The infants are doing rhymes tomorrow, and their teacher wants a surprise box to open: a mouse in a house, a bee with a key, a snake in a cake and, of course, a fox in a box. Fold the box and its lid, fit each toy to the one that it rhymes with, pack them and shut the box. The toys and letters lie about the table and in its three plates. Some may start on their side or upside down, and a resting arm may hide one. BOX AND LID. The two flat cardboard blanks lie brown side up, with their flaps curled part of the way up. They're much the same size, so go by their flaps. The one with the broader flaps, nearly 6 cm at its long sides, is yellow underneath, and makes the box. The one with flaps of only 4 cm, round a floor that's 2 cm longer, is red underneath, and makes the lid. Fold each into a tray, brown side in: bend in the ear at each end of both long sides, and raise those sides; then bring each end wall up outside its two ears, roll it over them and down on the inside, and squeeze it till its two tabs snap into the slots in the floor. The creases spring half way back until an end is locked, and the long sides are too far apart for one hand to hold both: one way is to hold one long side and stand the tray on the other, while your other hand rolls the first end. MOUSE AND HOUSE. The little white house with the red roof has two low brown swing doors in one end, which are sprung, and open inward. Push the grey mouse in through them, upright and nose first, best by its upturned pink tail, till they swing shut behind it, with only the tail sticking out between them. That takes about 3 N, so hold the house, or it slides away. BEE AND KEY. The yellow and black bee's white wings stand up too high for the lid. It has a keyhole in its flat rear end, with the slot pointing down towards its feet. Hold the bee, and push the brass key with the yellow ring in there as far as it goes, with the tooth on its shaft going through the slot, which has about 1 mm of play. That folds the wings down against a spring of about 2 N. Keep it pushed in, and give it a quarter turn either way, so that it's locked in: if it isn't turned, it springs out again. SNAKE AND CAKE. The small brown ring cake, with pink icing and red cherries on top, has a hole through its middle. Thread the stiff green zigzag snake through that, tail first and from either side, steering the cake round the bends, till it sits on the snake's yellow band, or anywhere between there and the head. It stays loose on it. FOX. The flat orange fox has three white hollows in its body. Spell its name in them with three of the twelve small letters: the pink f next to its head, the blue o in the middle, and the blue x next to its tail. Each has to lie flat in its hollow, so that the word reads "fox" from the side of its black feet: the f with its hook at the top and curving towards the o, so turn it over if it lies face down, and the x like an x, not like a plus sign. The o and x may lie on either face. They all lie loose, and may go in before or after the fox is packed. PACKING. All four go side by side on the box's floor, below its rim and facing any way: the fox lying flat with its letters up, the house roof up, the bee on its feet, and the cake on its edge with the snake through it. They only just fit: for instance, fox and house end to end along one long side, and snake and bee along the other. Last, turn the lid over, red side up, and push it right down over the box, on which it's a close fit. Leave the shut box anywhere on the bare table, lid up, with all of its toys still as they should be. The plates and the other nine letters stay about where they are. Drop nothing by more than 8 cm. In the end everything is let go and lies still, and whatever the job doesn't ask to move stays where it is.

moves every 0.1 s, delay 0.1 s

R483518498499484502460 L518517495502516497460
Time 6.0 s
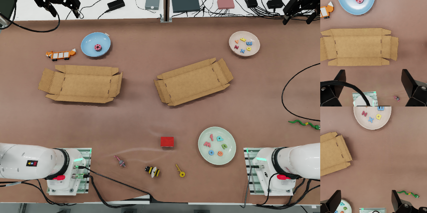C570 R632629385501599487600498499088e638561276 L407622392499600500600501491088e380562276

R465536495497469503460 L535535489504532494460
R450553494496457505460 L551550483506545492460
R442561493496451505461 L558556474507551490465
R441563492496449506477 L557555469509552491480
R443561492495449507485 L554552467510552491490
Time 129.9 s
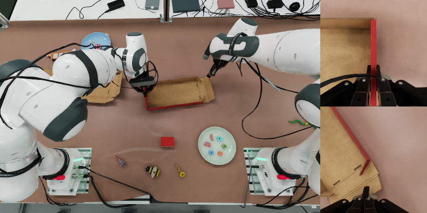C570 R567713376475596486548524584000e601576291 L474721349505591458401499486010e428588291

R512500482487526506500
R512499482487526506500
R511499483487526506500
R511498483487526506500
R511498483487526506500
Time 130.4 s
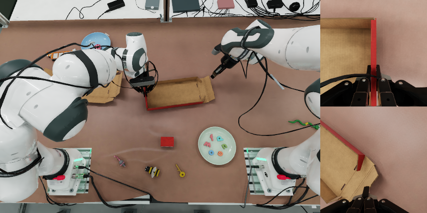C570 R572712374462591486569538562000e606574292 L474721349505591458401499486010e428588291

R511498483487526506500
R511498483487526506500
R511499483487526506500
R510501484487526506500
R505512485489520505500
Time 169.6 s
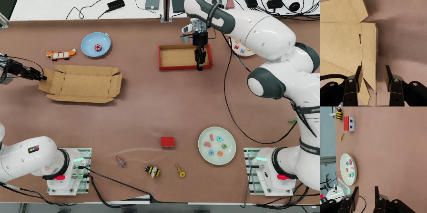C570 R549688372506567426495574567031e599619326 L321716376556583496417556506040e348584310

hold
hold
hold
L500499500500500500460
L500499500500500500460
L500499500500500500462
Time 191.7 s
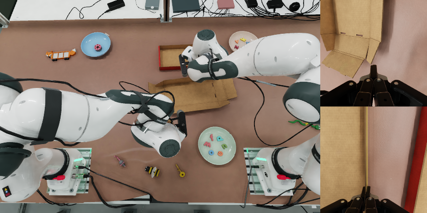C570 R546721377501600499488501599004e597583298 L499708315494583555512555417000e416572272

R504502506 L503504501
R504502506
R504502506 L500498498
R504502506 L498496498
R504502506 L498496498
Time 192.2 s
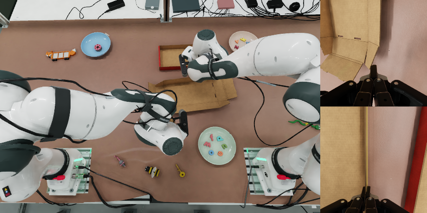C570 R546721377501600499488501599004e597583298 L501711317493584554510554417000e419574274

R504502506 L497496498
R504502506 L497496499
R504502506 L497496499
R504502506 L497496500
R504502506 L496496500
R504502506 L497497500
R504502506 L497497499
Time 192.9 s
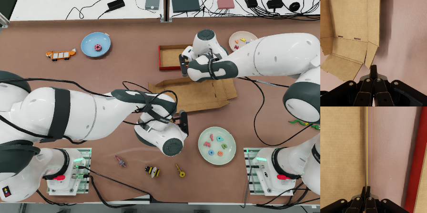C570 R546721377501600499488501599004e597583298 L501711316493584554510555417000e419574273

R504502506 L497498498
R504502506 L497500498
R504502506 L497501498
R504502506 L497501498
R504502506 L498501499
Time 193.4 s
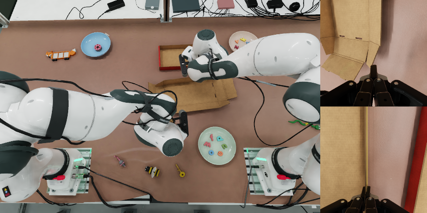C570 R546721377501600499488501599004e597583298 L501710316493583555510555417000e418573273

R504502506
R504502506
R504502506
R504502506
R503502504 L498515498
R503502502 L496530496
R502502500 L496543494
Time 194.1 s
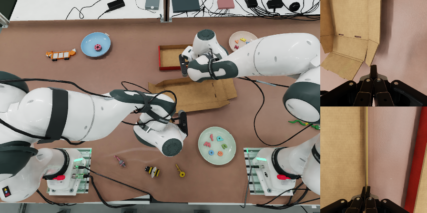C570 R546721377501600499488502599004e597583298 L500710316492584554510555417000e418573273

R501501497 L501549498
R501501494 L506551503
R501501494 L509540513
R501501494 L511528522
R501501494 L513517528501501497500
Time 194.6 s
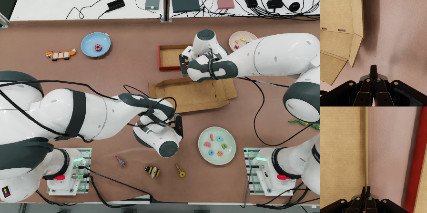C570 R546721377501600499488501599004e597583298 L495722315490584553510554416000e423577275

R501501494 L513511530501501496500
R501501494 L512507530501501497500
R501501494 L511504529501502498500
R501501494 L511501527500503498500
R501501494 L511497527500504498500
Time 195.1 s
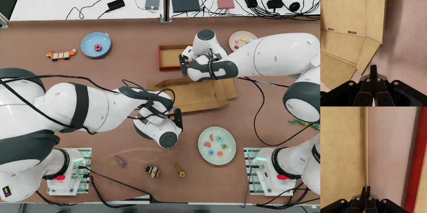C570 R546721377501600499488501599004e597583298 L495723324490584553513554417000e424578278

R501501494 L515493525500504499500
R501501494 L518489522501504499500
R501501494 L518483519499504499500
R501501494 L515478516497503499500
R501501494 L508473516493502498500
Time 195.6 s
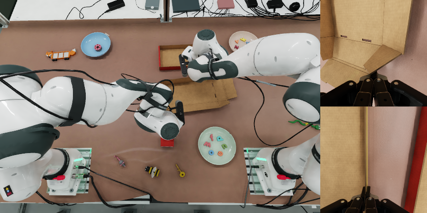C570 R546721377501600499488501599004e597583298 L498718331491584554512554417000e422578280

R501501494 L504468517490502498500
R501501494 L499476527487502497500
R501501494 L496486537484502497500
R501501494 L495497539485502497500
R501501494 L495504543484501497500
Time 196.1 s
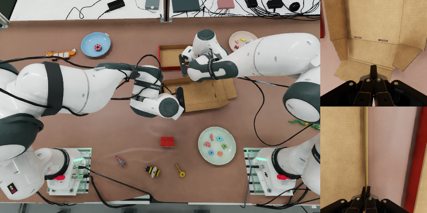C570 R546721377501600499488501599004e597583298 L497708340493591542512542410000e415574282

R501501494 L498508543484501496500
R501501494 L502509545483502496500
R501501495 L507511534487502497500
R501501495 L509514537487502497500
R501501495 L508515538485501497500
